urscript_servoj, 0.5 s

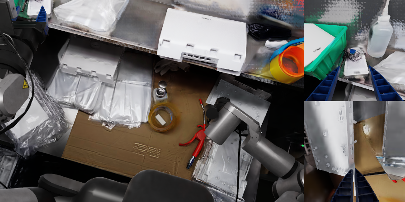R joints -57 -53 57 -110 -44 82 79, 442 -171 60, 39 -8 -92, -90 20 -39, 4. L joints -16 164 -36 -129 -16 21 -82, 459 452 455, 91 26 -32, 27 -96 0, 62. Camera 135 14 1062, 26 7 -96, 27 -96 0
servoj([-0.9891, -0.9173, 0.9905, -1.9170, -0.7741, 1.4393, 1.3809]) # right
rq_move(246) # right
servoj([-0.2723, 2.8674, -0.6234, -2.2487, -0.2795, 0.3719, -1.4321]) # left
rq_move(101) # left

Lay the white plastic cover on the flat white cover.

servoj([-0.9579, -0.8961, 1.0176, -1.8935, -0.7259, 1.4029, 1.3895]) # right
rq_move(255) # right
